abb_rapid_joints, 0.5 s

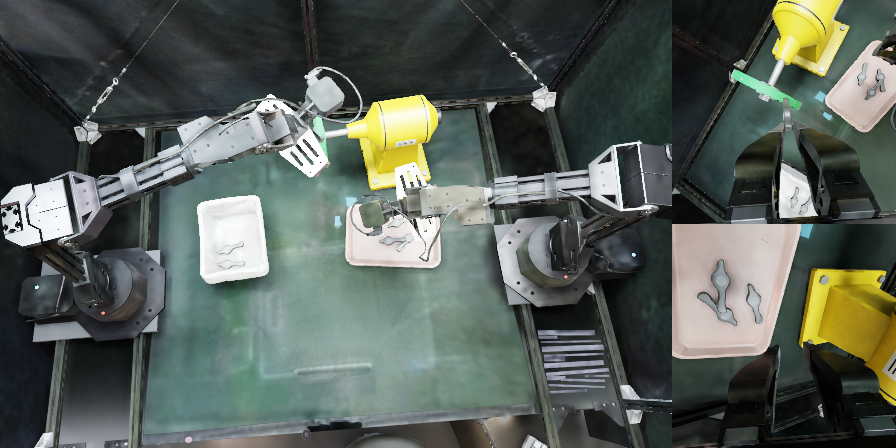R joints -10 -8 32 -25 60 -10, 136 -179 114, 37 1 -93, 91 22 36, 24. L joints 15 10 -18 19 73 -19, 208 21 286, 40 -32 -86, -79 -59 -15, 8. Camera -221 -6 1044, 32 -1 -95, -7 -100 -1
T_ROB_R: MoveAbsJ [-9.7,-7.6,32.4,-25.1,60.1,-10.0], vmax, fine, tool0;
T_ROB_R: g_MoveTo 23.7;
T_ROB_L: MoveAbsJ [15.3,9.8,-17.8,18.7,72.9,-19.3], vmax, fine, tool0;
T_ROB_L: g_MoveTo 7.7;

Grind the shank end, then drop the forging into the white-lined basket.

T_ROB_R: MoveAbsJ [-21.8,-6.1,29.1,-4.7,62.2,-33.9], vmax, fine, tool0;
T_ROB_R: g_MoveTo 24.8;
T_ROB_L: MoveAbsJ [6.1,23.2,-32.3,39.5,89.8,-38.6], vmax, fine, tool0;
T_ROB_L: g_MoveTo 0.0;
